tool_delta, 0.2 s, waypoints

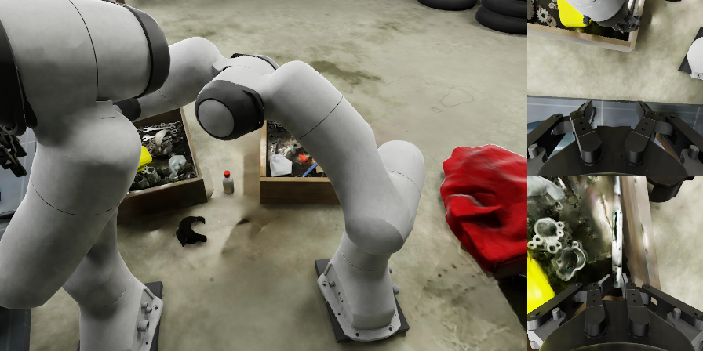R -434 710 643, 12 98 -18, 11 -19 -98, 18. L -595 521 568, -1 100 0, 47 1 -88, 70. Camera 794, 0 71 71, 100 0 0

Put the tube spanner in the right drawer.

R499498482500499500482 L500500500500500500499
